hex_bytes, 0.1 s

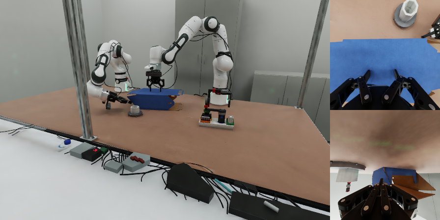R -272 425 1445, 90 37 24, -27 3 96, 0. L -77 360 1546, -1 100 -1, -99 -1 14, 81. Camera 487, 0 32 95, 100 0 0

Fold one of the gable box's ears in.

7EA83B8358017DC7F9FFA80080080080080080018B
